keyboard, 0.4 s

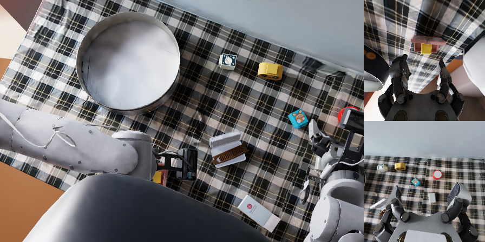R 336 817 136, 25 58 78, 95 0 -31, 121. L -84 935 52, 3 100 -1, -4 -1 -100, 70. Camera 999, 0 98 19, 100 0 0

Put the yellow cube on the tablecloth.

L> d1 f4 s7 e1 j1 x17
